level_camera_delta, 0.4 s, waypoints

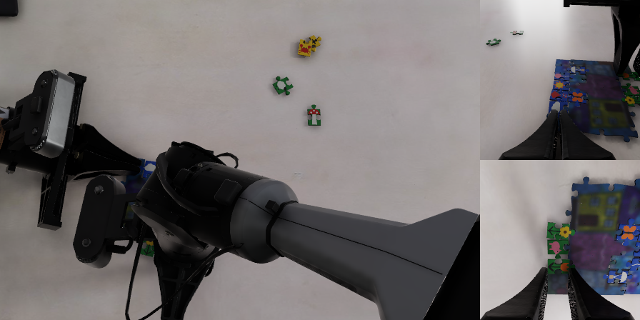R -7 809 168, 0 100 1, 17 -1 99, 18. L -73 820 259, 90 44 -9, -9 -2 -100, 1. Camera 831, 5 95 31, 100 -6 0

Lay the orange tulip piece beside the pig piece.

R502506498500502500496 L500500500500500501499
